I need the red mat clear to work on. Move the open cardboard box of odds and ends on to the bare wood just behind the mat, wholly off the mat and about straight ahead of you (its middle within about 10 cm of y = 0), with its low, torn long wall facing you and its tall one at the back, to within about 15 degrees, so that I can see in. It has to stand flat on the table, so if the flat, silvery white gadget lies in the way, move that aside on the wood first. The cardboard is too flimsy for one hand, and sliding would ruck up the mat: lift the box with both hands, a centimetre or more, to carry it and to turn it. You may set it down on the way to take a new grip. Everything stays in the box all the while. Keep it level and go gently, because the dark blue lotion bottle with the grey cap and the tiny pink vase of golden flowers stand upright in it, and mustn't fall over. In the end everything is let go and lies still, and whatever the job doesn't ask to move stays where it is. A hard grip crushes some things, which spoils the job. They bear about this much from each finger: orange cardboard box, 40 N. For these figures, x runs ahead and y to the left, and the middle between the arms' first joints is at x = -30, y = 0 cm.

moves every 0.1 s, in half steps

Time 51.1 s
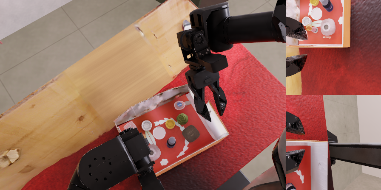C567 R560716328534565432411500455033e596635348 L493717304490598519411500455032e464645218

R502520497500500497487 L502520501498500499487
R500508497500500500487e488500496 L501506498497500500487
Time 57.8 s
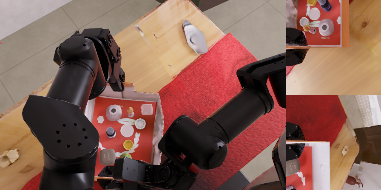C567 R472711284424565509511500599004e589654327 L489711353520598498512499599004e476613276

R479508510499512502500 L509516494499510502500
R482514509499512502500 L509520497500510500500
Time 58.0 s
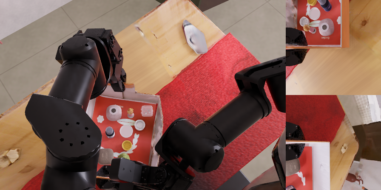C567 R470712284424564512515500599004e588655325 L490712353520598498516499599004e477613277

R488514506500508500500 L508518496
R493512503 L502518497
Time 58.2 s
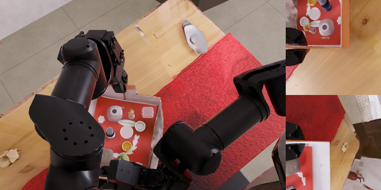C567 R469714285425564513517500598004e588656324 L490714353520598497517499599004e478614277

R497514505 L500520497
R498516503 L502522497
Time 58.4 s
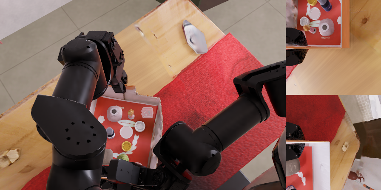C567 R469715285425564513518500598004e588656323 L490715353520598497517499599004e478615277

R498512503 L502516497
R498510503 L502516497
